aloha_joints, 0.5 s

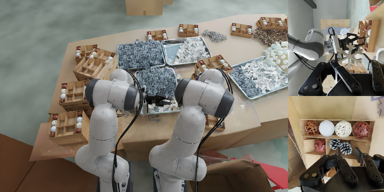R joints -17 24 -17 -125 2 136 62, 414 -469 42, -21 3 -98, 97 -13 -21, 38. L joints -21 30 9 -129 -96 87 66, 428 -194 172, -15 -99 0, -1 0 -100, 60. Camera -154 -38 1142, 54 2 -84, 0 -100 -2
[-0.368, 0.517, 0.159, -2.251, -1.684, 1.515, 1.160, 0.68, -0.304, 0.423, -0.293, -2.175, 0.027, 2.378, 1.082, 0.43]

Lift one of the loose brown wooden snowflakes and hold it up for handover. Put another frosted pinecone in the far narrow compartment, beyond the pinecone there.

[-0.369, 0.517, 0.160, -2.251, -1.684, 1.516, 1.160, 0.22, -0.296, 0.378, -0.301, -2.192, 0.012, 2.352, 1.090, 0.43]
